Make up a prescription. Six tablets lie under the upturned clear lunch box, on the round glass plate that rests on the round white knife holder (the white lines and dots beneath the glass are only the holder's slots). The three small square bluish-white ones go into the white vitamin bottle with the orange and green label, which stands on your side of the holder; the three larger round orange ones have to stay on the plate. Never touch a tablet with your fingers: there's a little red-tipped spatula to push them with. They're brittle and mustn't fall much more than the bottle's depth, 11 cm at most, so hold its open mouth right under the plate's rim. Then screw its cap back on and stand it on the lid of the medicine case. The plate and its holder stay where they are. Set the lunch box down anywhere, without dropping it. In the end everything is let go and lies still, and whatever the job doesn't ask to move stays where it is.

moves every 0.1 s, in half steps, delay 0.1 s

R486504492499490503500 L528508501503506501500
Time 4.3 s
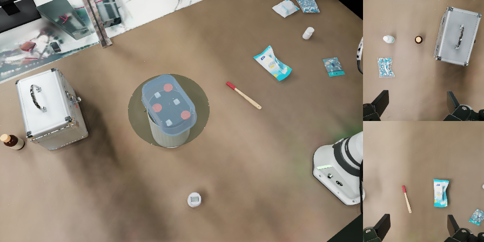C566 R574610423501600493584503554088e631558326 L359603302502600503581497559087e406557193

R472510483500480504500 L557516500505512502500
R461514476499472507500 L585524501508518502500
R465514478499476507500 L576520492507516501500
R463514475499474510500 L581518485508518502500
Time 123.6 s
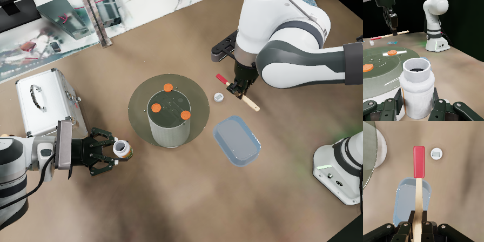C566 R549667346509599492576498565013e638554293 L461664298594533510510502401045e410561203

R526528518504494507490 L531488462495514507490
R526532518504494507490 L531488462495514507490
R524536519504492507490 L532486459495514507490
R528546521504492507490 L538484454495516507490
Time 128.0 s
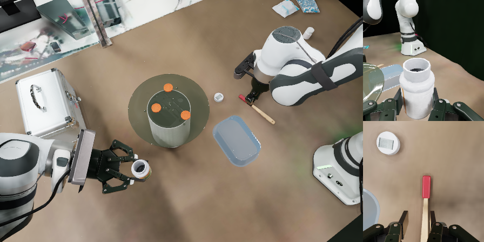C566 R571706364504600498568499573037e630556314 L475658283593536492492500400045e415557194

R428474515499480503510
R421486519499476503507
R412496523498474501506
R414502522498476501506
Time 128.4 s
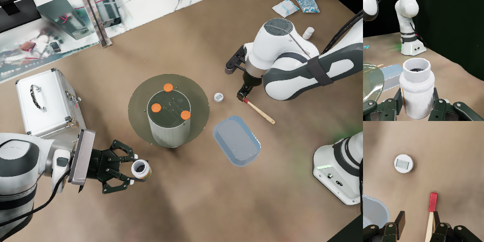C566 R560702368501600501561498579053e628557316 L475658283593536492492500400045e415557194

R410506523497476499507
R406506525497474499507
R411504522497476499507
R425520517498480501500
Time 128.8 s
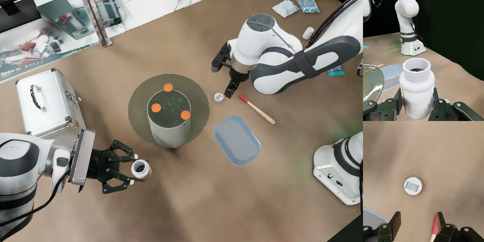C566 R548702373500600502552499585060e623560324 L475658283593536492492500400045e415557194

R441534512497484499500
R456542508497486499500
R471534505499490498500
R479532503
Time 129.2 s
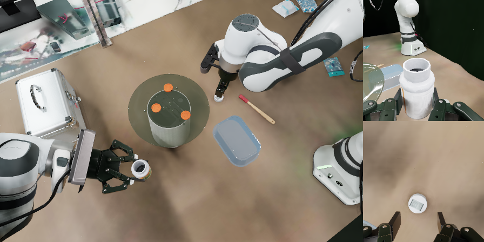C566 R541708374501600500547500588060e619563331 L475658283593536492492500400045e415557194

R484526500
R486522499
R486520496
R487518498
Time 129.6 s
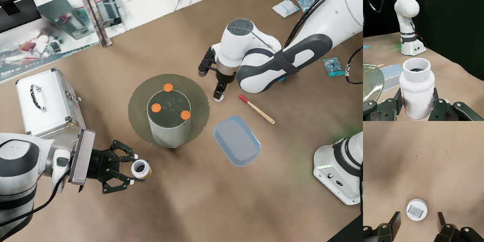C566 R541712375501600500545500589060e616566335 L475658283593536492492500400045e415557194

R487516498
R487516498
R487514498
R487510498
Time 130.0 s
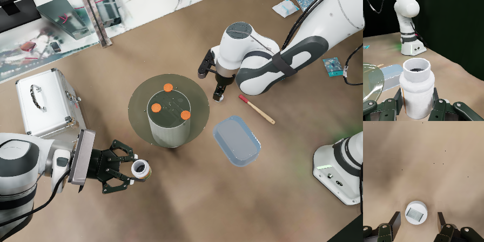C566 R541715375501600500545500589060e615567336 L475658283593536492492500400045e415557194

R489504497
R489500497
R489496497
R489496497
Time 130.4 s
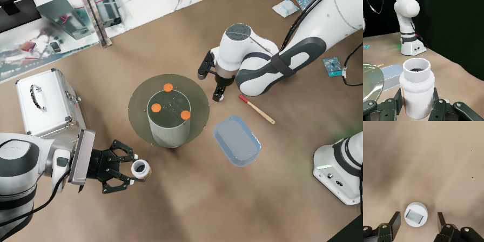C566 R541716375501600500545500589060e614568337 L475658283593536492492500400045e415557194

R489496497
R489496497
R489496497
R491496496
R495496498
hold
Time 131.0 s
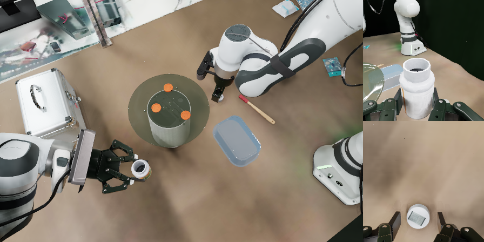C566 R539716374500600501545499589060e614568337 L475658283593536492492500400045e415557194

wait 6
R502504499
R503510498
R505514497
R504520495
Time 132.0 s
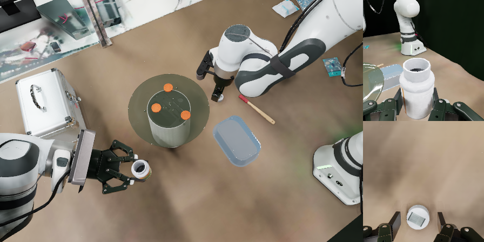C566 R539716375500600501545499589060e614568337 L475658282593536492492500400045e415557194

R505524493
R506528490
R506522490
R504518491
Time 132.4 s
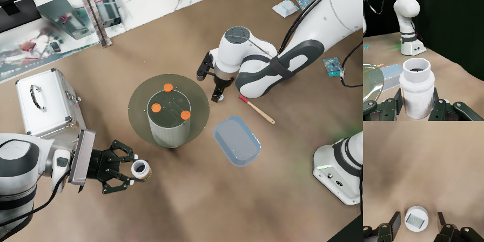C566 R540718375500600501545499589060e613569338 L475658282593536492492500400045e415557194

R502512492498502501460
R503508494498502501460
R503506494498500501460
R503506494498500501460
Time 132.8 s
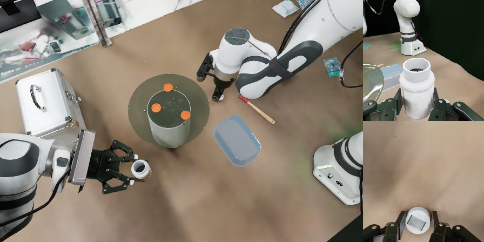C566 R540718375500600501545499589038e613569338 L475658282593536492492500400045e415557194

R503506494498500501462
R503506494498500501462
R503506494498500501462
R503506494
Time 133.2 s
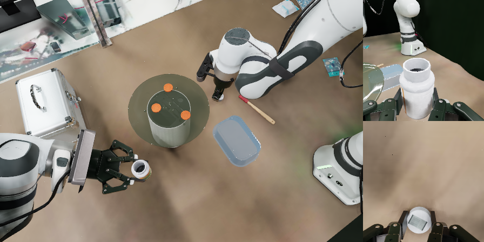C566 R540718375500600501545499589038e614568337 L475658282593536492492500400045e415557194

R503506494
R503506494
R503506494
R503468494
R502430492
R496388489498498501490
R494356485499494498490
R487336477500488496490
R480330472500484496490
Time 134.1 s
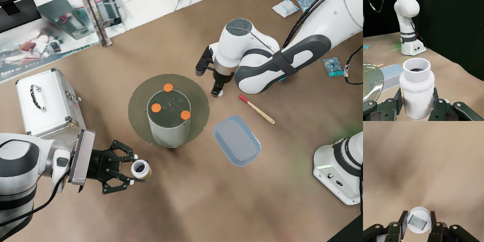C566 R537704374499600502544499590038e618564331 L475658282593536492492500400045e415557194

R471332468498482497490
R465338467496480497490
R462344464495480498490
R457348460495478498490
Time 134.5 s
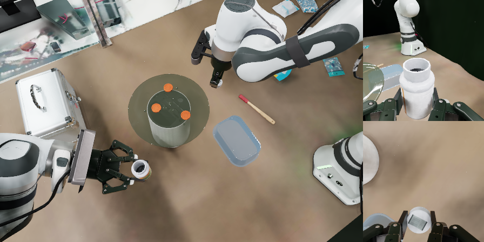C566 R531681371500600503536497593038e623558319 L475658282593536492492500400045e415557194

R449356446495478498490
R443360431493476499490
R438372413493474499490
R434380402493472499490
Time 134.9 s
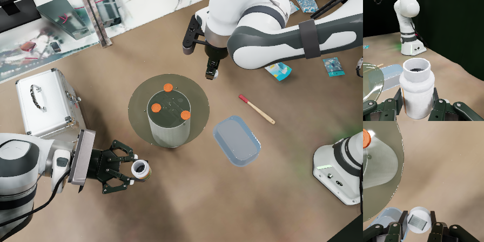C566 R523662365499600504527496596038e625557313 L475658282593536492492500400045e415557194

R440402400492472498490
R446420402492474498490
R451434408490476499490
R468454433490482499490
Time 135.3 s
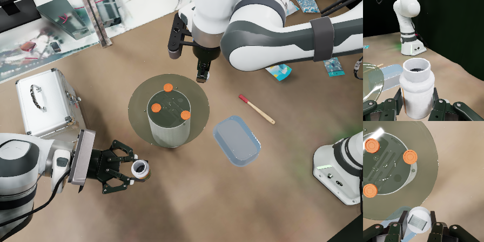C566 R513649352499600505516495599038e625556310 L475658282593536492492500400045e415557194

R468460433490482499490
R464464426491482496490
R454462413491480496490
R462470427491482496490
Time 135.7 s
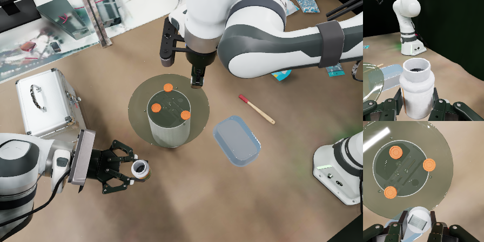C566 R509645344498600504509496600038e624556309 L475658282593536492492500400045e415557194

R460472428491484496490
R458476429493484495490
R453474419493482495490
R462478436495486496490
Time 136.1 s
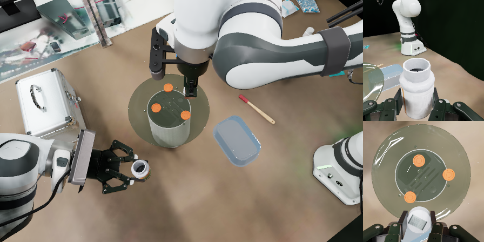C566 R503642333498600502501498600038e622557309 L475658282593536492492500400045e415557194

R460478433497486495490
R459478431497486495490
R454474421497484495490
R462478436497486495490
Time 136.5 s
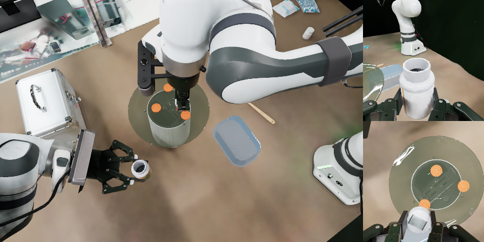C566 R497640323497600502494497600038e618559311 L475658282593536492492500400045e415557194

R461478435495486496490
R459478431495486496490
R455474422497484495490
R465478437497488495490
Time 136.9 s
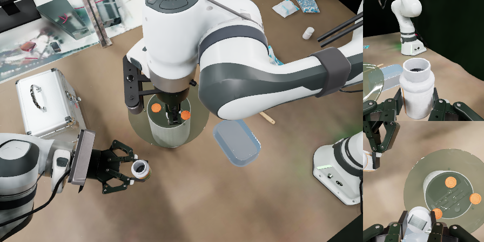C566 R491638314497600502486497599038e613560312 L475658282593536492492500400045e415557194

R463476434497488495490
R459476431497486495490
R455474422497484495490
R465478437494488494490
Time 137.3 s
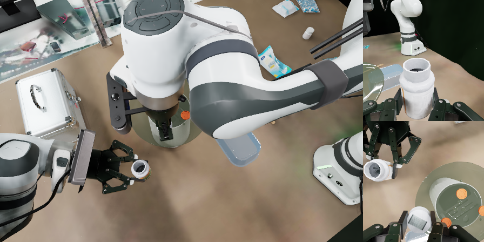C566 R486636305497600503480497598038e608563313 L475658282593536492492500400045e415557194

R461478435494488494490
R459476434496486493490
R455474427497486495490
R464478435495488496490
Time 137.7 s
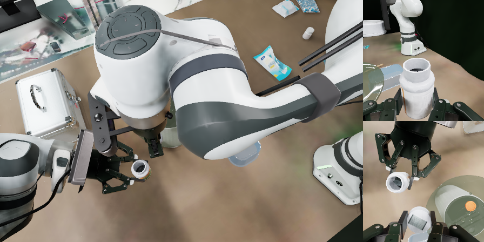C566 R480634294497600503473497596038e601567312 L475658282593536492492500400045e415557194

R468490442495490496490
R472498454497492495490
R476502461497492495490
R479504462497494495490
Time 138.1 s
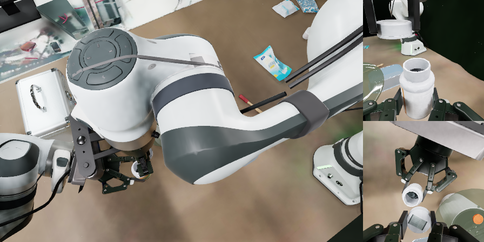C566 R475634287497600502468497595038e595571311 L475658282593536492492500400045e415557194

R488500475497496495490
R494502485497498495490
R499504494497500495490
R501506497
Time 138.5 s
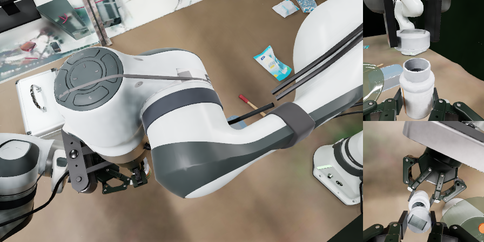C566 R473637283497600501466498594038e591574311 L475658282593536492492500400045e415557194

R501508497
R501510497
R500512496
R500510496
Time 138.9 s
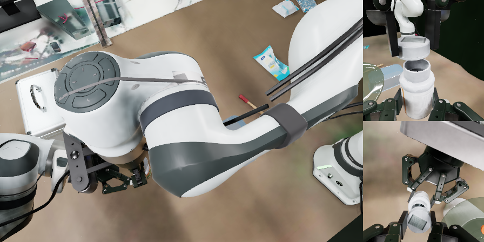C566 R473639283499600500466499594038e590575311 L475658282593536492492500400045e415557194

R500504496
R500500496
R501496497
R501496497
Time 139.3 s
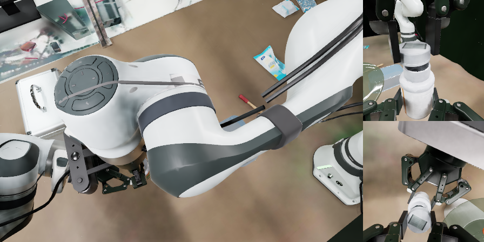C566 R473640282499600501466499594038e590576311 L475658282593536492492500400045e415557194

R501496497
R501496497
R501496497
R501496497
R501496497
R501496497
R502496499
R502496499
R502496499
R499500498
R494504497
R491508496
R491508496
R493506495
R494504497
R495502498
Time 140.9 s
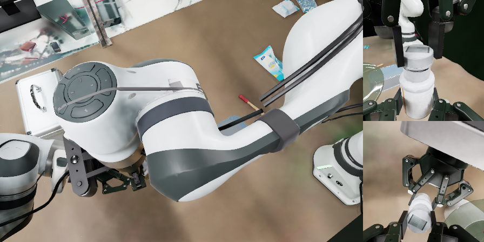C566 R472641282499600501466499594038e589576311 L475658282593536492492500400045e415557194

R496500500
R496500500
R496500500
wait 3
R496506500
R497512502
R497518502
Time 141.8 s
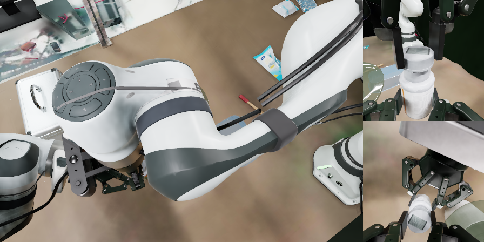C566 R472642282499600500466499594038e588577311 L475658282593536492492500400045e415557194

R498520501
R498522501
R498524501
R498524501
